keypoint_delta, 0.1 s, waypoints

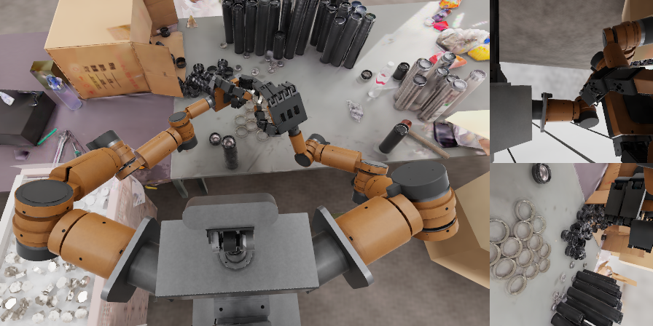R 39 865 725, -59 46 66, -19 72 -67, 52, tips -91 -71 151, -117 -139 147, -80 -144 150, -37 -90 43, -19 -109 35. L 20 860 731, 72 -18 -67, 60 65 47, 50, tips -95 71 151, -114 137 147, -81 146 151, -37 91 43, -18 109 35. Camera 1251, -2 89 45, 100 2 0

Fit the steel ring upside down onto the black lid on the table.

R500502500506477521494523479t499502502i493489508m480474501r499500499 L500500500497496497502503501t500499501i500500500m500500500r500500499l500500500
